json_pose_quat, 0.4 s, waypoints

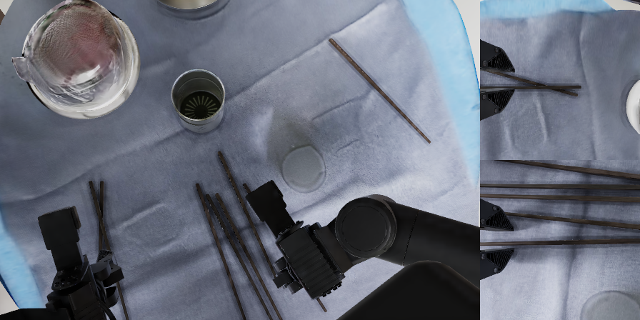R 191 -77 16, 0 1 -100, 1 -100 -1, 24. L 363 193 91, 36 -10 -93, -26 -97 0, 23. Camera 169 51 1253, 18 -11 -98, -52 -85 0
{"right": {"position": [0.191, -0.077, 0.016], "rotation": [0.004, -1.000, -0.007, 0.000], "gripper": 0.024}, "left": {"position": [0.363, 0.193, 0.091], "rotation": [0.025, 0.973, -0.130, 0.189], "gripper": 0.023}}

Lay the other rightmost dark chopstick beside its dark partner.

{"right": {"position": [0.193, -0.078, 0.015], "rotation": [0.002, -1.000, -0.009, -0.001], "gripper": 0.000}, "left": {"rotation": [0.026, 0.973, -0.130, 0.188], "gripper": 0.024}}
